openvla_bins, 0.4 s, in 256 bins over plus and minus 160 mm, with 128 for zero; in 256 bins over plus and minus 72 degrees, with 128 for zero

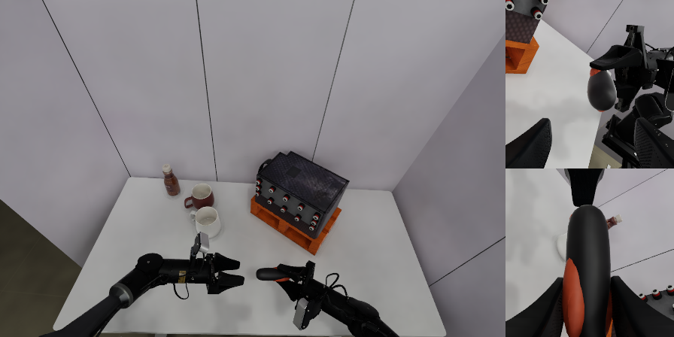R 78 289 697, -82 -28 50, 16 -95 -27, 31. L -42 276 678, 96 13 24, 21 22 -95, 61. Camera 901, 3 -68 -74

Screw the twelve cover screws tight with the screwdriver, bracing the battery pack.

128 128 128 128 128 128 0 158 129 127 128 129 124 145
